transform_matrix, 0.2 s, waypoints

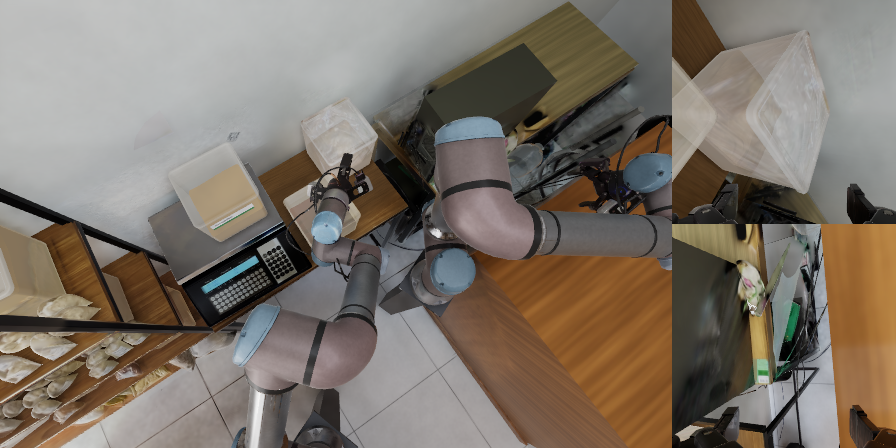R -143 -684 378, 40 -9 -91, -82 41 -40, 88. L 431 -421 250, 33 -80 -50, 19 -46 86, 87. Camera 161 5 1268, 17 -23 -96, -80 -60 0
right matrix: -0.412 -0.819 0.398 -0.143 -0.906 0.413 -0.089 -0.684 -0.092 -0.398 -0.913 0.378; gripper: 0.088
left matrix: 0.924 0.194 0.328 0.431 0.381 -0.464 -0.800 -0.421 -0.003 0.864 -0.503 0.250; gripper: 0.087

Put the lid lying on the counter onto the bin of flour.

right matrix: -0.412 -0.819 0.399 -0.143 -0.906 0.413 -0.088 -0.684 -0.092 -0.398 -0.913 0.378
left matrix: 0.924 0.193 0.329 0.427 0.381 -0.461 -0.801 -0.404 -0.003 0.866 -0.500 0.262
